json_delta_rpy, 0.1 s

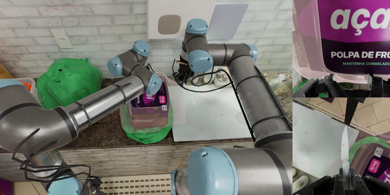R 453 -208 305, 0 0 -100, -41 91 0, 18. L 490 75 204, 0 28 -96, -100 -2 -1, 70. Camera -91 -1 981, 56 -2 -83, -5 -100 0

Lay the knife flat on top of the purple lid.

{"right": {"grip": 0.00}, "left": {"position": {"x": -1.9, "y": 6.2, "z": 11.0}, "rotation": {"roll": -0.4, "pitch": -0.1, "yaw": -0.9}, "grip": 0.76}}
